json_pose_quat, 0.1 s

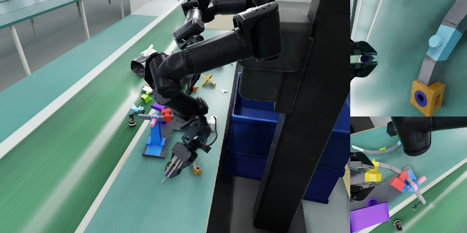R 276 35 224, 20 40 -89, 89 -46 0, 29. L 250 336 50, 45 51 -73, -82 57 -11, 13. Camera 52 989 788, 21 -79 -57, -97 -26 0
{"right": {"position": [0.276, 0.035, 0.224], "rotation": [0.123, -0.830, -0.507, -0.197], "gripper": 0.029}, "left": {"position": [0.250, 0.336, 0.050], "rotation": [0.346, -0.449, 0.815, 0.122], "gripper": 0.013}}

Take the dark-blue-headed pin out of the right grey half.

{"right": {"position": [0.275, 0.035, 0.224], "rotation": [0.123, -0.831, -0.506, -0.197]}, "left": {"position": [0.263, 0.344, 0.044], "rotation": [0.378, -0.377, 0.832, 0.150], "gripper": 0.000}}
